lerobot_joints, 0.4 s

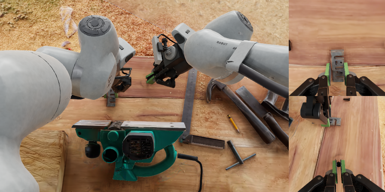R joints -31 60 51 -102 -1 144 -95, 609 -23 28, -11 66 -74, 99 17 0, 10. L joints -31 30 11 -117 -10 146 -14, 557 102 19, 0 0 -100, 3 -100 0, 29. Camera 174 -15 865, 41 1 -91, 4 -100 0
{"right_j1.pos": -31.2, "right_j2.pos": 59.6, "right_j3.pos": 50.6, "right_j4.pos": -102.4, "right_j5.pos": -0.8, "right_j6.pos": 143.7, "right_j7.pos": -95.4, "right_grip.pos": 12, "left_j1.pos": -31.0, "left_j2.pos": 30.3, "left_j3.pos": 10.6, "left_j4.pos": -117.1, "left_j5.pos": -9.9, "left_j6.pos": 146.0, "left_j7.pos": -14.5, "left_grip.pos": 33}

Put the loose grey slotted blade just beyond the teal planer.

{"right_j1.pos": -32.0, "right_j2.pos": 58.7, "right_j3.pos": 51.1, "right_j4.pos": -103.4, "right_j5.pos": -0.6, "right_j6.pos": 143.5, "right_j7.pos": -95.4, "right_grip.pos": 30, "left_j1.pos": -31.2, "left_j2.pos": 29.5, "left_j3.pos": 10.7, "left_j4.pos": -117.5, "left_j5.pos": -9.7, "left_j6.pos": 145.5, "left_j7.pos": -14.5, "left_grip.pos": 50}
